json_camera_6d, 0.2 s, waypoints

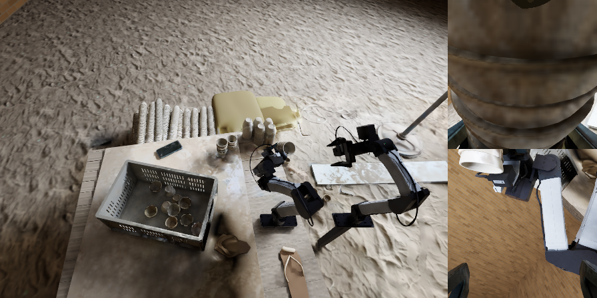R 501 29 1063, -97 24 4, 24 96 11, 91. L 298 3 1218, 69 -62 38, 64 76 7, 69. Camera 1255, 2 -59 -81
{"right": {"position": [0.501, 0.029, 1.063], "rotation": [0.011, -0.116, 0.993, 0.241, 0.964, 0.110], "gripper": 0.091}, "left": {"position": [0.298, 0.003, 1.218], "rotation": [0.334, -0.198, -0.921, 0.645, 0.761, 0.070], "gripper": 0.069}}

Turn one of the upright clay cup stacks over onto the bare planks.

{"right": {"position": [0.501, 0.028, 1.063], "rotation": [0.011, -0.116, 0.993, 0.241, 0.964, 0.110], "gripper": 0.091}, "left": {"position": [0.335, 0.006, 1.194], "rotation": [0.326, -0.089, -0.941, 0.560, 0.820, 0.116], "gripper": 0.067}}
